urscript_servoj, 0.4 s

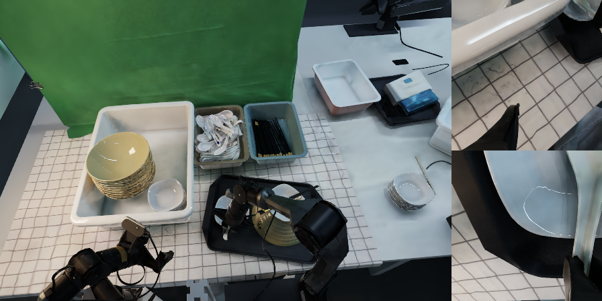R joints 38 98 -54 26 50 48, 188 -52 56, -17 30 -94, -41 -89 -21, 11. L joints -44 34 -29 -5 51 -11, 117 160 165, 38 -48 -79, -56 -80 21, 98. Camera -129 -47 990, 57 -2 -82, -7 -100 -3
servoj([0.6575, 1.7037, -0.9485, 0.4501, 0.8775, 0.8341]) # right
rq_move(226) # right
servoj([-0.7690, 0.6001, -0.4986, -0.0864, 0.8845, -0.1986]) # left
rq_move(4) # left

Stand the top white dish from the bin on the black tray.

servoj([0.6567, 1.7181, -0.9570, 0.4458, 0.8810, 0.8467]) # right
rq_move(152) # right
rq_move(1) # left
